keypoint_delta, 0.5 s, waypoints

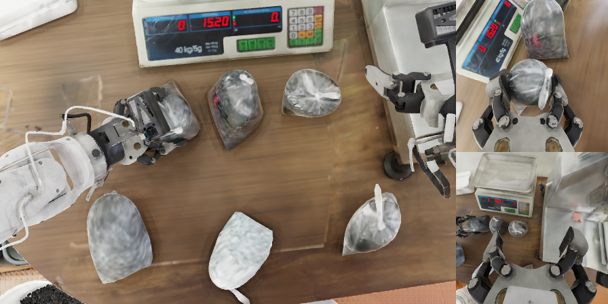R 233 597 254, -21 58 79, 97 0 26, 119. L -98 820 241, 70 47 53, 44 30 -85, 78. Camera 875, 0 98 22, 100 0 0

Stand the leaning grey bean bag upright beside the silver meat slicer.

R500500500496500499505500501 L502500499518507472486487530
